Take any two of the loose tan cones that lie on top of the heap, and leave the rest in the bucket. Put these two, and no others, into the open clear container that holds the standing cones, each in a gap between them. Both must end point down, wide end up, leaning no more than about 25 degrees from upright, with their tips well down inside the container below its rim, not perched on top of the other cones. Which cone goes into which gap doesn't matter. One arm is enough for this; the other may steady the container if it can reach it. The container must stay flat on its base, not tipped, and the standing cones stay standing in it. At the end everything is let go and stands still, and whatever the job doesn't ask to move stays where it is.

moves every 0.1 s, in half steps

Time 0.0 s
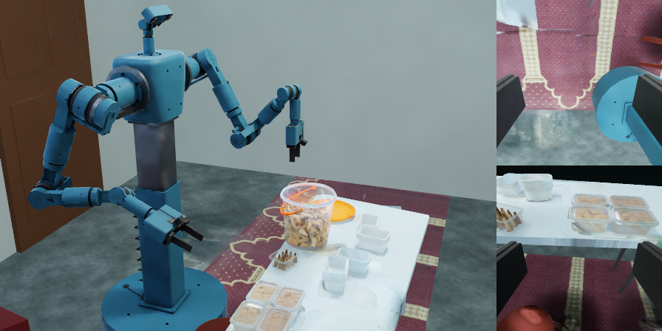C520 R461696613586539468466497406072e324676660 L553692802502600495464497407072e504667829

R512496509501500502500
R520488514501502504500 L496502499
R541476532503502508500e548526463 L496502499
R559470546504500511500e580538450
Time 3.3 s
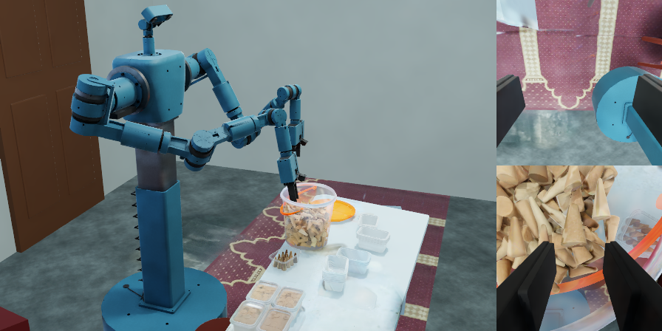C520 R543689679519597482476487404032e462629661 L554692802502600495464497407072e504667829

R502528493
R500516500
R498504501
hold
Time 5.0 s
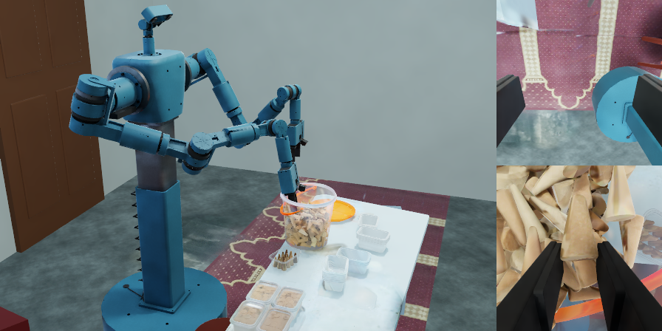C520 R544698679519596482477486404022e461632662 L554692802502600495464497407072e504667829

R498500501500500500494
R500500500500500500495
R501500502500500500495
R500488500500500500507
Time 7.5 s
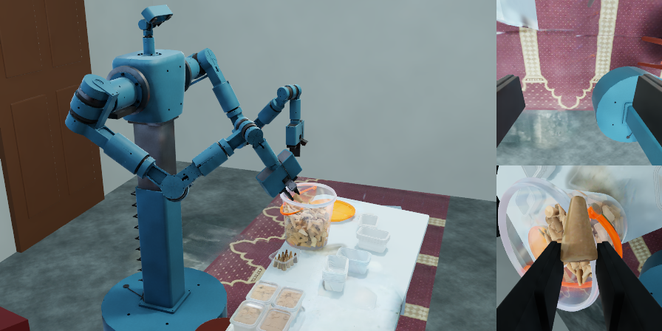C520 R541677661548579538428560466022e441656626 L554692802502600495464497407072e504667829

R479524467552548498500
R479528467551548501500
R483530470552548502500
R482534475551548501500
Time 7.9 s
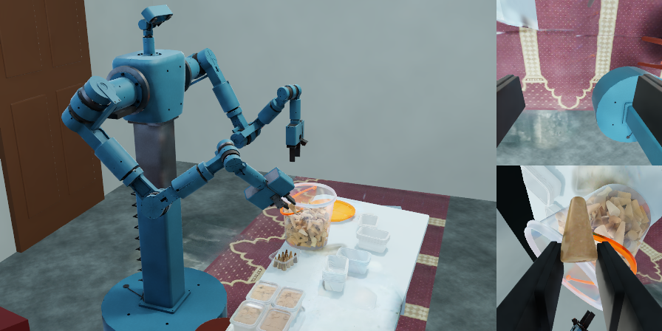C520 R538681655562564545424564513022e426670629 L554692802502600495464497407072e504667829

R484538478550548503500
R485542482550548503500
R488544485550550503500
R490546491550550503500
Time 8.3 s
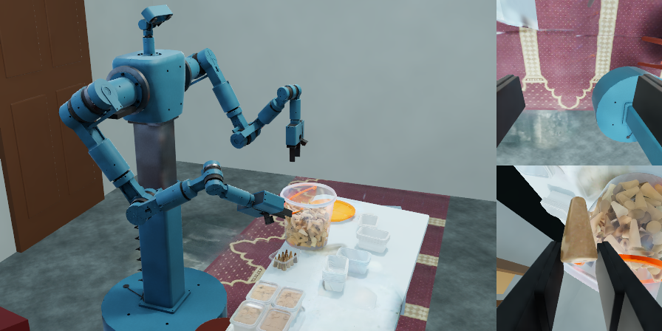C520 R536690650580547537442545568022e409683645 L554692802502600495464497407072e504667829

R494548496548548502500
R496550495548550502500e447520583
R499552498546550503500e455510580
R500558500542548504500
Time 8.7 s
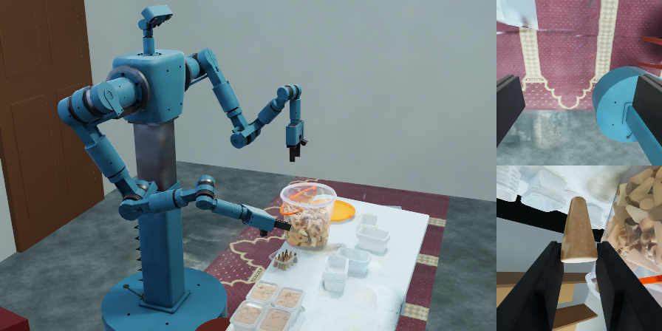C520 R536700647591537518475516595022e399687664 L554692802502600495464497407072e504667829

R501554502532536505500
R503548508525528504500e490494548
R503538503514514503500e487502505
R498534505503502503500
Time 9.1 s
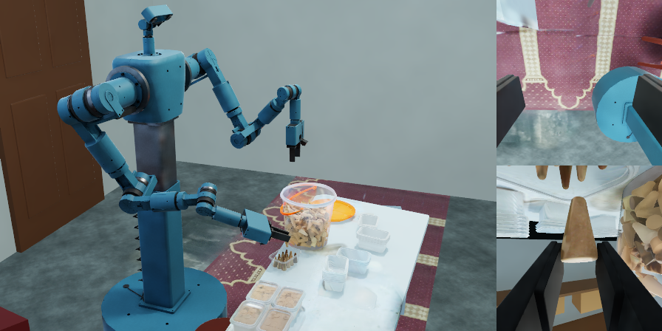C520 R536709648592538508491500600022e397686674 L554692802502600495464497407072e504667829

R500516500
Re496502489
Re496502489
hold
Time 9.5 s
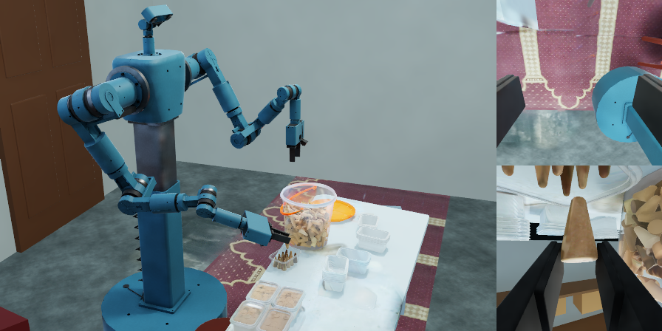C520 R536710648592538508491500600022e397686672 L554692802502600495464497407072e504667829

hold
hold
R498508501
R495518504501500497500
R495526504e478508470
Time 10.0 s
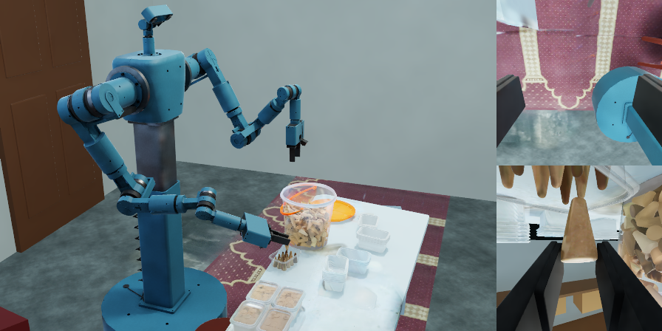C520 R536712648593537508492499600022e395687671 L554692802502600495464497407072e504667829

R498530501e479510461
R497530499
R497524499
R497518499
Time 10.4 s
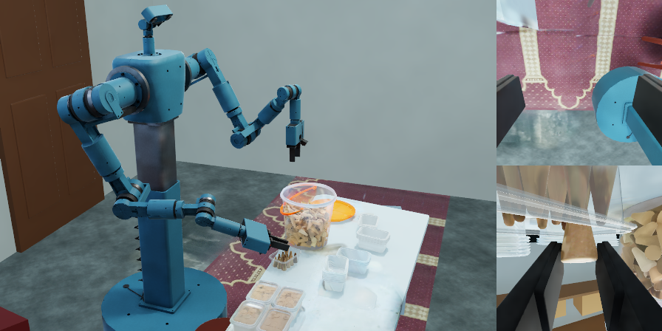C520 R535718648593537508491500600022e393688666 L554692802502600495464497407072e504667829

R500516500e491504476
R500508500500500500514e492502477
R497504499500500500509
hold
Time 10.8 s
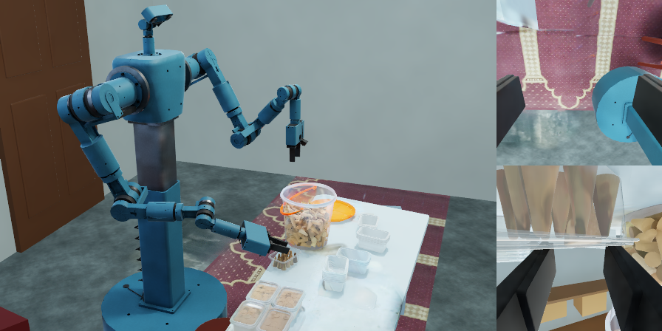C520 R535719648593537508491499600033e392688663 L554692802502600495464497407072e504667829

hold
hold
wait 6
R500486500
R500472500
